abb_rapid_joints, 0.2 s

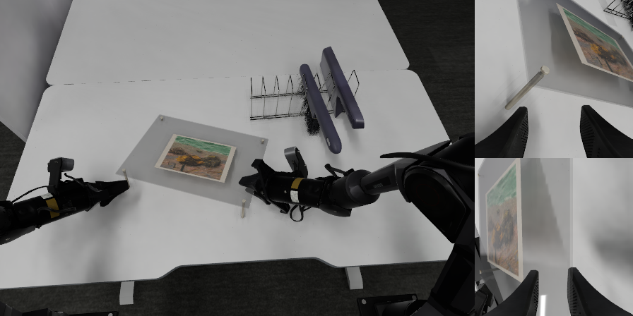R joints 23 117 -36 -40 -42 107, 309 -36 52, 41 70 -58, -40 -43 -81, 21. L joints 29 114 -31 90 -57 -63, 313 273 69, 53 -65 -54, -30 -74 61, 40. Camera 16 7 701, 49 -3 -87, -5 -100 0
T_ROB_R: MoveAbsJ [23.0,116.6,-36.0,-40.0,-41.8,106.7], vmax, fine, tool0;
T_ROB_R: g_MoveTo 21.4;
T_ROB_L: MoveAbsJ [28.8,113.9,-31.4,89.8,-56.8,-63.0], vmax, fine, tool0;
T_ROB_L: g_MoveTo 40.0;

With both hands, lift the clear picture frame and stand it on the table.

T_ROB_R: g_MoveTo 16.8;
T_ROB_L: MoveAbsJ [29.1,114.8,-36.7,92.4,-57.4,-77.8], vmax, fine, tool0;
T_ROB_L: g_MoveTo 45.4;
